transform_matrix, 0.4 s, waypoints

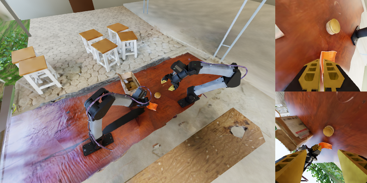R 139 -222 152, 30 47 -83, -67 -51 -54, 71. L 123 -49 38, 9 -68 -73, -57 -63 52, 4. Camera -278 237 806, 56 -27 -79, -44 -90 0
right matrix: 0.679 -0.669 0.302 0.139 -0.716 -0.513 0.473 -0.222 -0.162 -0.537 -0.828 0.152; gripper: 0.071
left matrix: 0.819 -0.568 0.086 0.123 -0.369 -0.634 -0.680 -0.049 0.440 0.525 -0.729 0.038; gripper: 0.004

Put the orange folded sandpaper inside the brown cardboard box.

right matrix: 0.679 -0.669 0.302 0.139 -0.716 -0.513 0.473 -0.222 -0.162 -0.538 -0.828 0.152; gripper: 0.072
left matrix: 0.795 -0.595 0.119 0.128 -0.328 -0.587 -0.741 -0.052 0.510 0.550 -0.661 0.085; gripper: 0.000
